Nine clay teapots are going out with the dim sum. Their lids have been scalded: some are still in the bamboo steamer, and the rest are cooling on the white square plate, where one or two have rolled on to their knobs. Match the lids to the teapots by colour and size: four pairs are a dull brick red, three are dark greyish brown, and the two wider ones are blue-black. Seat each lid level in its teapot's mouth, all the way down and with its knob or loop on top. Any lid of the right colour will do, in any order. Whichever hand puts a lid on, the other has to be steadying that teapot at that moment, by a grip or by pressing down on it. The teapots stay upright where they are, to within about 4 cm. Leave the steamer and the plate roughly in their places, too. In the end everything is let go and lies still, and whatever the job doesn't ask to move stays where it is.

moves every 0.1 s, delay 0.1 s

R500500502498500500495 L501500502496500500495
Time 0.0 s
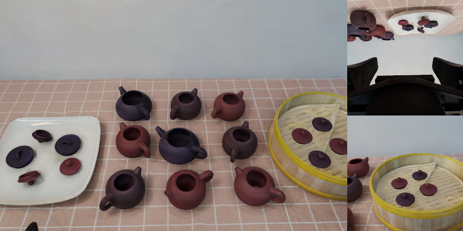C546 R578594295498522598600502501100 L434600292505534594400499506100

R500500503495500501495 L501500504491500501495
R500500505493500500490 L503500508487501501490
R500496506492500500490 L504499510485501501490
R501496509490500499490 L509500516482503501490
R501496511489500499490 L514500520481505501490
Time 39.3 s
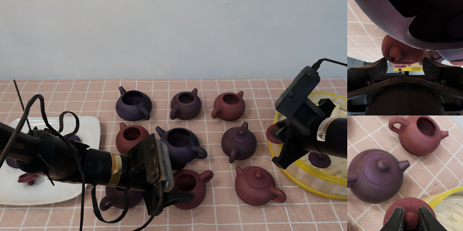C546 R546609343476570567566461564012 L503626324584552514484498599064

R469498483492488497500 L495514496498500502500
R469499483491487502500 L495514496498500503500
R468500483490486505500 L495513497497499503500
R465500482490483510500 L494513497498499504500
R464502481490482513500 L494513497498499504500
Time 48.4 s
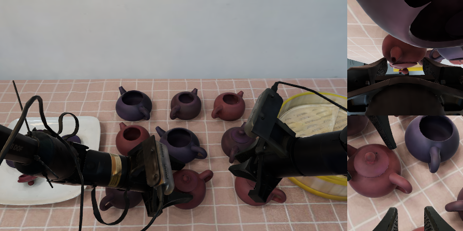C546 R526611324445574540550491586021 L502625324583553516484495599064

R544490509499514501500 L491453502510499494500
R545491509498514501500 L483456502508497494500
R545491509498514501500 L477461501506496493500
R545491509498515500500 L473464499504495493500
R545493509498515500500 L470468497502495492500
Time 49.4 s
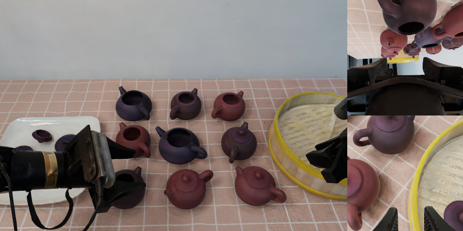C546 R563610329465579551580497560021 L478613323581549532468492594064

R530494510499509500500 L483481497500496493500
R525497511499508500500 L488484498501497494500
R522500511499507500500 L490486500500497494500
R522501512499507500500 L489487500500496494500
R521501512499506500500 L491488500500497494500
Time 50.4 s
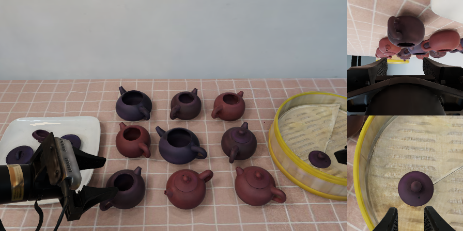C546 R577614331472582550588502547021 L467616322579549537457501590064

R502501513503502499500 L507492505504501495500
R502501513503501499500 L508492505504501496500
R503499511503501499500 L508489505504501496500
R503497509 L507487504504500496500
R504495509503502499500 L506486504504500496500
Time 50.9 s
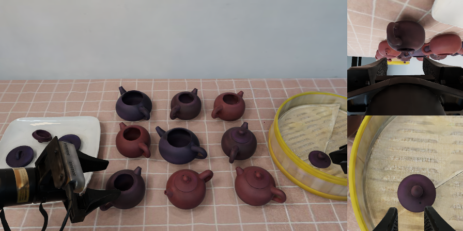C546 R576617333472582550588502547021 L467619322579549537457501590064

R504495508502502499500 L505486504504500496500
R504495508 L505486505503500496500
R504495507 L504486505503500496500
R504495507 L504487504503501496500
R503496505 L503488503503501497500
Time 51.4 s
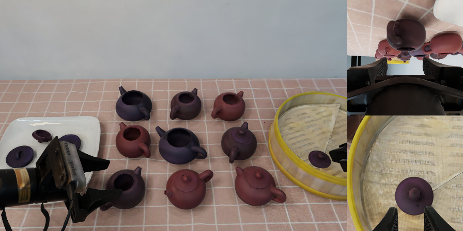C546 R576616334472582551589501546021 L468618322580547537457501590064

R502498503 L502491503503500498500
L501494502
L500497502
hold
hold
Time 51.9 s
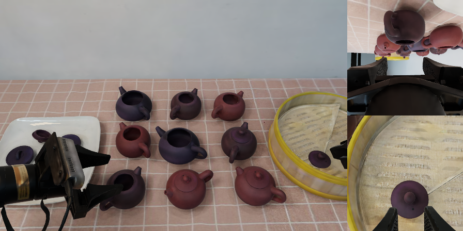C546 R577616335473581552589500546021 L469615323581544539457499590064

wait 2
R498507503
R497515506
R495523509
R494528511501500501500
R494525509
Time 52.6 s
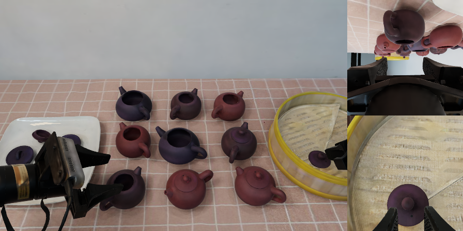C546 R576620338473581552589500546021 L469615323581544539457499590064

R495521506
R496513502
R498507500
R498503498
R498502497
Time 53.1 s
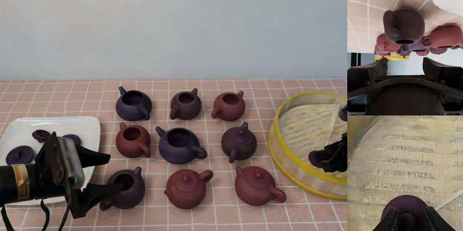C546 R575626341474581552589499546021 L469615323581544539457499590064

R499508496
R499514495
R499508496499500501495
R499499497499500500495
R500500495498500500491
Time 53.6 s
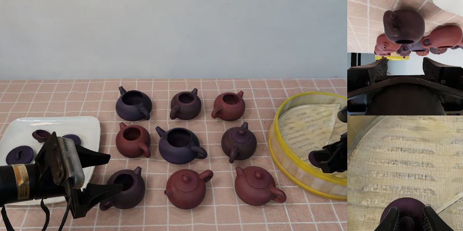C546 R574627341473580554589499546018 L469615323581544539457499590064

R500501496498500500492
R500500497499500500493
R500500497499500500494
R500500497500499500495
R500500498500499499495
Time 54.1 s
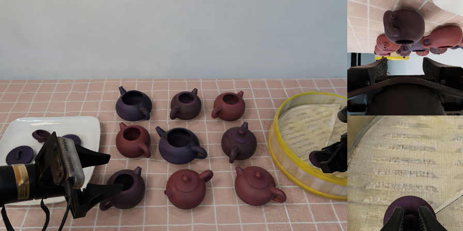C546 R574627341473581553589500545012 L469615323581544539457499590064

R500491498503500499505 L501503500
R500483498505500499500 L502506501
R495470499509498499500 L503509501
R490460500511497499500 L503512502
R489466500509497499500 L502511502
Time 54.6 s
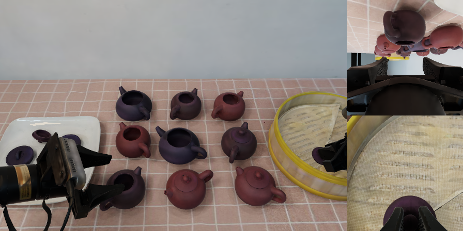C546 R574622340474578557589496546012 L469616323581544539457499590064

R478472498506494500500 L502511502
R469476496504491501500 L502512502
R462475496504488502500 L502513502
R469479498503491502500 L502510501
R466482499502490502500 L502510501
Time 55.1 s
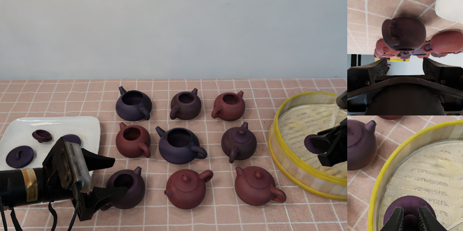C546 R565612339469574560584491554012 L470620324581544538457500590064

R461484498500489502500 L502510501
R456484497499487502500 L502512501
R464486497499489502500 L501510500
R463488497499489501500 L501510500
R460490497498489500500 L501510500
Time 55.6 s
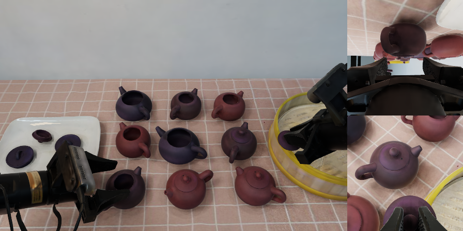C546 R551607338460574554575492566012 L471623324581545539457499590064

R454491497497487500500 L501512499
R463495497497490500500 L501510499
R464497496497490499500 L501509498
R461498496497490498500 L501510498
R456498497497489498500 L501511497
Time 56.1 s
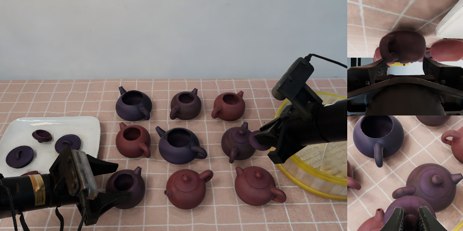C546 R536605336453576545563493577012 L471625325581545539457499590064

R464498496497491499500 L501510496
R464499496497492498500 L500510496
R462499496497492497500 L499512495
R457500497497491496500 L498514495
R465500496498493497500 L497514495
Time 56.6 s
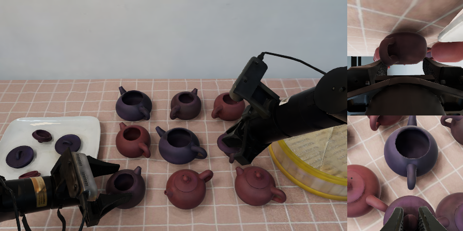C546 R520606335451580536552493585012 L472626325582542539458498591064

R465501496499494497500 L497513495497500502500
R462502496499494497500 L497513495497500502500
R457503497499493496500 L497513495497500502500
R465502497499495497500 L497513495497500503500
R466504496500495497500 L497513495497500503500
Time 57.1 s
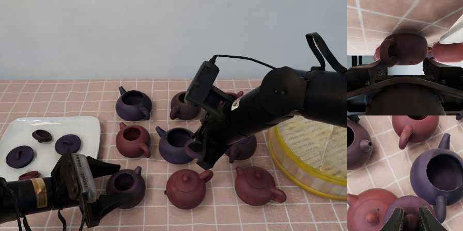C546 R504607333453583529542492590012 L472626324583541539458498591064

R463506496500495497500 L497512495497500503500
R459507497500495496500 L497512495497500503500
R467505497500496497500 L498510496497500503500
R473506496500497498500 L498510496497500503500
R476507496500497499500 L498510497497500503500
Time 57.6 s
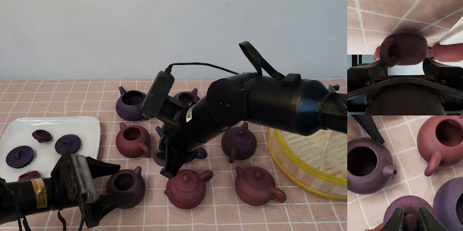C546 R490611331455586526535490593012 L472626324583540539458498591064

R478508496500497499500 L497510497497500503500
R480507497 L497509497497500503500
R485504497500498500500 L497509497497499503500
R487502497 L498510496497500503500
R489501497 L498509497497500503500
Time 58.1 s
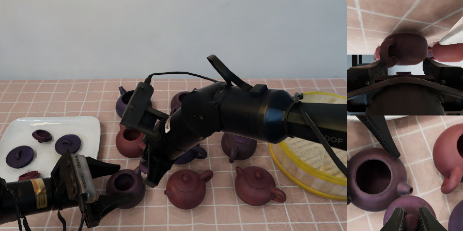C546 R483615330456587524531490594012 L472626324583540539458498591064

R490501498 L497509498497500503500
R490501499 L497509497497500503500
R489500499 L497509497498500503500
R488500499 L498509497497500503500
R490498501 L498509497497500503500
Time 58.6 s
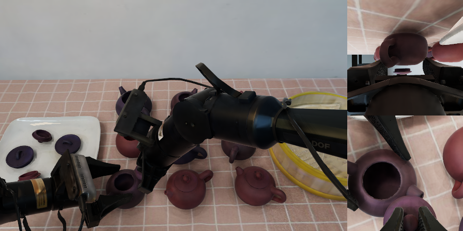C546 R481618328457587523530490595012 L472626324583540539458498591064

R492496502 L498509497497500503500
R494495503 L497510497497500503500
R495494503 L497510497497500503500
R495494503 L498510496497500503500
R495494504 L498510496497500503500
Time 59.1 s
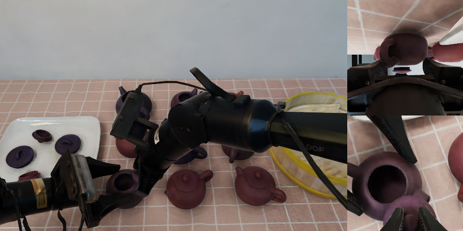C546 R480619327457587523530490595012 L472626324583540539458498591064

R496495503 L498509497497500503500
R497497502 L498509497497500503500
L498509497497500503500
L497510497497499503500
L497510497497499503500
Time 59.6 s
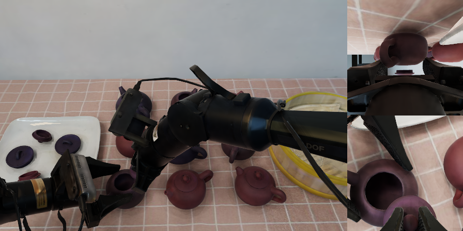C546 R479617328456586524531489595012 L472626324583540539458498591064

L497509497497500503500
L497509498498500503500
L497509497497500503500
L498509497497500503500
R495504497 L498509497497500503500
R489507494 L498509497497500503500
R485510492 L497509497497500503500
R485511491 L497510497497500503500
R488510493 L497510497497499503500
R491509494 L498509496497500503500
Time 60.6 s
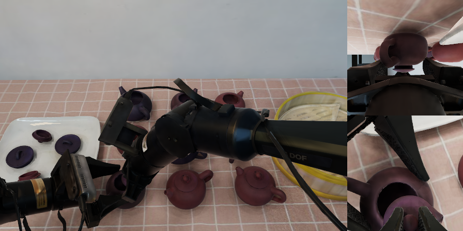C546 R474620326455586524531490594012 L472626324583540539458498591064

R492508493 L498509496497500503500
R494508493 L498509497497500503500
R496508493 L497509497498500503500
R497509493 L497509497498500503500
R497508493 L497509497497500503500
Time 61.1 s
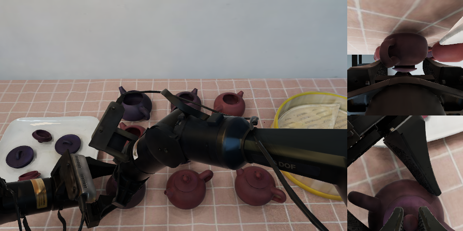C546 R471621325454585526532489594012 L472626324583540539458498591064

R498508494 L498509497497500503500
R499506494 L498509497497500503500
R500504496 L498509497498500503500
R501503498 L498509497498500503500
R501503497 L498509497497500503500
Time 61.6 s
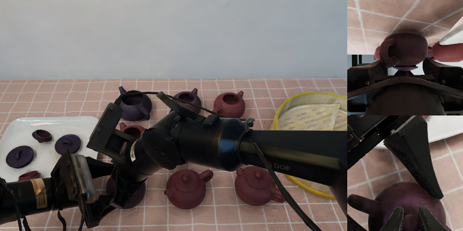C546 R470622325455585526532488594012 L472626324583540539458498591064

R501503497 L497509497497500503500
R501503497 L497509498497499503500
R501503497 L497509497498500503500
R501503497 L498509497498500503500
R501503497 L498509498497500503500
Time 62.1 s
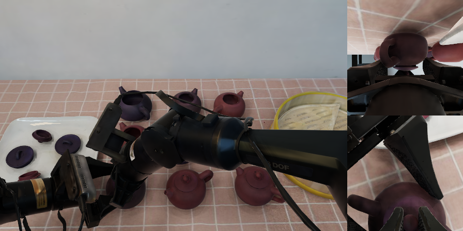C546 R470622325455586526532489594012 L472626324583540539458498591064

R501503497 L498509497497500503500
R501503497 L497509498497499503500
R501503497 L497509497497500503500
R501503497 L497509497498500503500
R501503498 L497509497498500503500
R501503498 L498509497497500503500
R501503498 L498509497497500503500
R501502498 L498509497497500503500
R501502498 L497509497497500503500
R501502498 L497509497498500503500
R500502498 L497509497497500503500
R500502499 L498509497497500503500
R500502499 L498509497497500503500
L498509497497500503500
L497509497497499503500
L497509497497499503500
R500501499500500500514 L497509497497500503500
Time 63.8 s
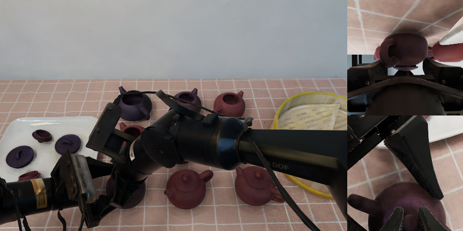C546 R470622325455586525531489594012 L472626324583540539458498591064

R500501499500500500508 L497509498498500503500
L498509498498500503500
R500498502 L498509497497500503500
R500498502 L498509497497500503500
R500498502 L497509497497500503500
R501490501501500502500 L497509497497500503500
R502483501502500503500 L497509497497500503500
R506470507503501505500 L498510497497499503500
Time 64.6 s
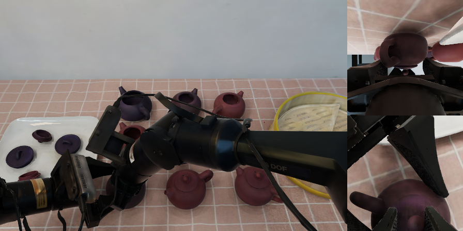C546 R470623324456586524531489594021 L472626324583540539458498591064

R509459513504503506500 L498510496497500503500
R510461528502499507540 L499505498499500503500
R512467541499496508540 L499500501501500504500
R512473546497493508529 L500498501502501504500
R509481539498493507510 L501486504507501504500
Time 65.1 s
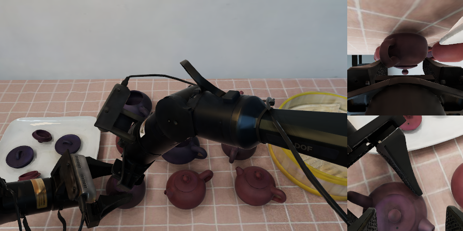C546 R473613330450584522529493595057 L472626324583540539458498591064

R506488530498493506500 L502474507511502504500
R504490523500493505500 L498461505514500503500
R504490521500494506500 L494450502516497502500
R504489520501495506500 L493447498516496500500
R504488522502496507500 L480457498510490500495
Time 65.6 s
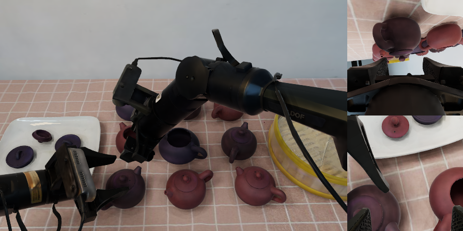C546 R475612338443581512520500598063 L470618325579542545458483589064

R504488523502495507500 L469467500503485500495
R503488519502496506500 L475477501501488499490
R504489518502496506500 L474484502498486499490
R503490519502496506500 L470487502496484499490
R504490521503495507500 L463488502494481499490
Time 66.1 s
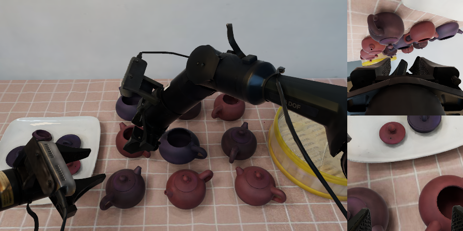C546 R475612343437577506513503599063 L459611325568544559444480580050

R505490522503495508500 L461489502494480499490
R505490522504496508500 L462491502494479498490
R504491522504497507500 L462492502494479498490
R503493521504498506500 L462495503494480497490
R503494520504498505500 L465496503494481496491
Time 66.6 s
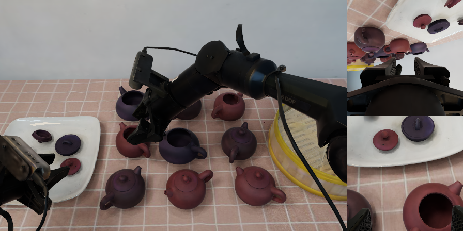C546 R475613349430572503507503600063 L442612326547553570422488562031

R503493517503499504500 L476495503497487497494
R504492516504499504500 L486498506497493496500
R504492515504500504500 L492501509497497496500
R504492515504500504500 L494503511497498496500
R504491515503500503500 L496501510499498496500
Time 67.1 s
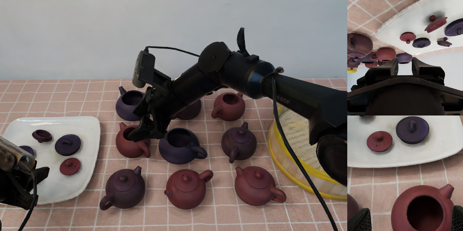C546 R475615352427569501504502600063 L433616326538560570413497550024

R503493513503500502500 L500499511501499497500
R502495511503501502500 L503496511503500498500
R501498509503501502500 L503494513504500498500
R500499509503501502500 L505493513505501499500
R500500508503501501500 L505493514505501499500
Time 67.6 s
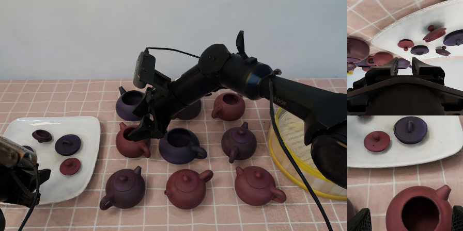C546 R475616353426568500503503600063 L432620328538563568412501548024

R500501509503502501500 L506493514505501499500
R500497509503502501500 L505491512505500498500
R501495509503502501500 L503489510505500498500
R501493509503501501500 L503488508505500498500
R501492509503501502500 L503488508505501498500
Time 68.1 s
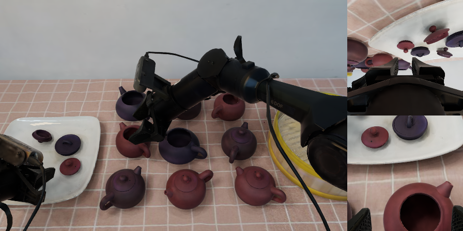C546 R475619353427568500503503600063 L433622330538563568412500548024

R501491509503502502500 L503487507505501498500
R502490508504501502500 L503487507505501499500
R501490507503501501500 L503488506504501498500
R501491506503501501500 L503490505504501499500
R501492505 L503492503503500499500
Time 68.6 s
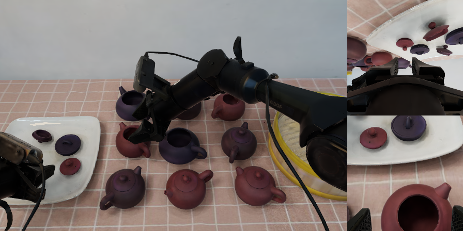C546 R474619354426567501503502600063 L433620331538561569413500548024

R502496503 L502495501
R502498503 L501498500
R502500502
hold
hold
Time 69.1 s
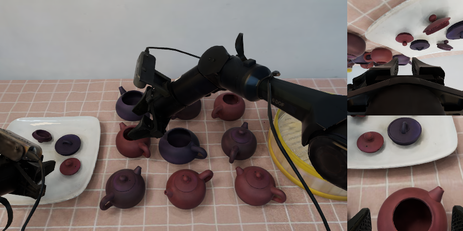C546 R474617355426567503504500600063 L434619332539559571412499548024

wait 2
L503509505
L506517511
L509527518
L510532524
L508528523
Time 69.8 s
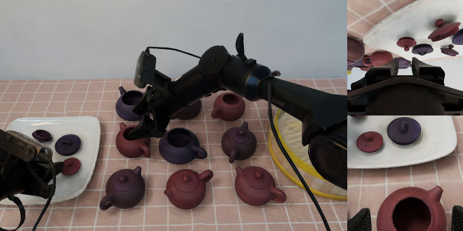C546 R475617355426567503504500600063 L437624335539560570413500549024

L506522520
L503513512
L501506507
L500502504
L500502503
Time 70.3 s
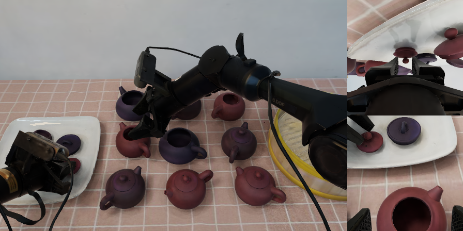C546 R475617355426567503504500600063 L439631340538560571412499548024

L500509501
L499516499
L499507500500501500495
L499496502500501500495
L499497500498500500490
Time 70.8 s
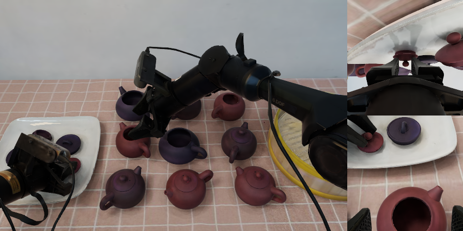C546 R475617355426567503504500600063 L439632341539558571413499549021

L499498499498500501490
L498500499499500501492
L498500500499500501494
L498500500499500501495
L498500500499500501495
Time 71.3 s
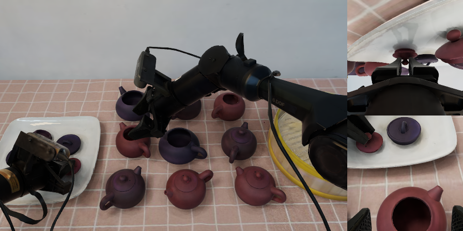C546 R475617355426567503504500600063 L439632341539559571413500549012

R499503500 L498495500501500501505
R497505500 L499489500503500501500
R496509501 L502480502505501501500
R494512501 L505475503505503501500
R493515501 L513473507502507502500
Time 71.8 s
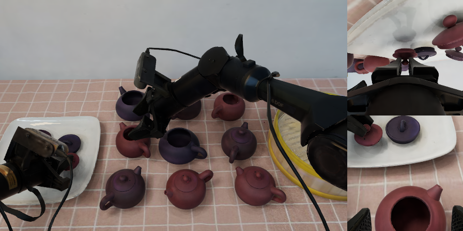C546 R475618355426567503504500600063 L439627342539556573413497549012

R493515500 L520474512500510502500
R493515500 L527476518497512504500
R493514499 L531479520495512506500
R494509498 L523486515496508505500
R495509497 L523490516496507506500
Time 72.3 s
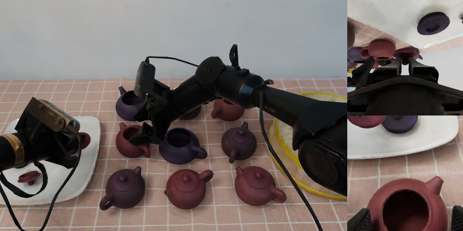C546 R474624356427568503505500600063 L448617348546559567421493561012

R496509497 L524492517496507507500
R497511496 L521493516497506506500
R497512495 L520499512497505505500
R498512495 L518506509497504504500
R499513495 L517508508497503503500
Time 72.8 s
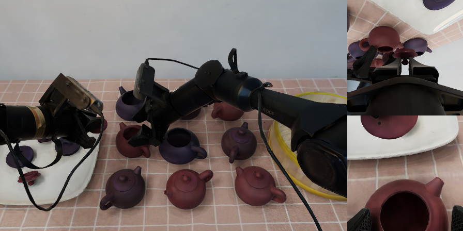C546 R473625357425567504505499600063 L457613354547564560428489569012

R499514495 L513507507498502502500
R499513495 L509507504
R500513495 L508508502
R500513495 L507508501
R500513495 L507508502
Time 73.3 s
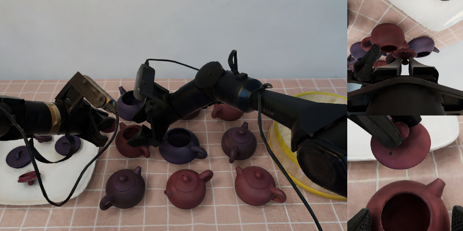C546 R473625356425566504505499600063 L462615356548566558431488571012

R500513495 L507509501
R500512496 L507509501
R500512496 L505508501
R501511497 L502507500
R501510497 L500506499
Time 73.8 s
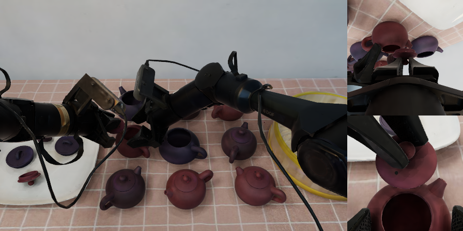C546 R473626356424565504505499600063 L465616356548566558431488571012

R501509498 L499506499
R502508499 L499506499
R502508500 L499506499
R502507500 L500505499
R502507500 L500503499
